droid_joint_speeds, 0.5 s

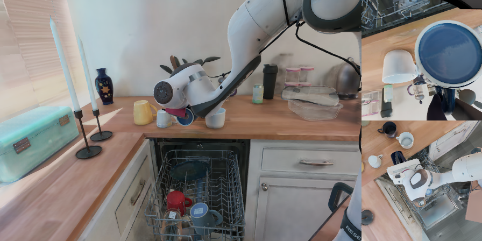R joints 14 14 4 -115 -85 117 2, 677 8 161, 55 -75 -38, 84 52 19, 11. Camera -39 569 446, 76 -53 -38, -59 -80 -6

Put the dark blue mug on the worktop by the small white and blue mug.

[-0.02, 0.19, -0.15, 0.06, -0.54, 0.15, 0.08, 1.00]
